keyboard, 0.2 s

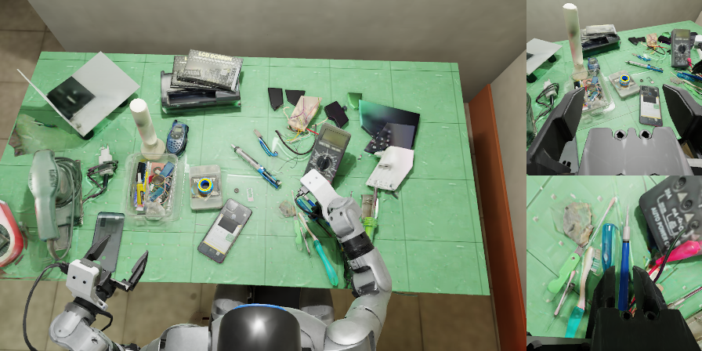R 149 1052 259, -26 92 29, 76 1 65, 19. L -269 815 117, 38 29 88, 93 -8 -37, 84. Camera 1091, 1 95 31, 100 -1 0

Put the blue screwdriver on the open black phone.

R> d1 f2 w2 e1
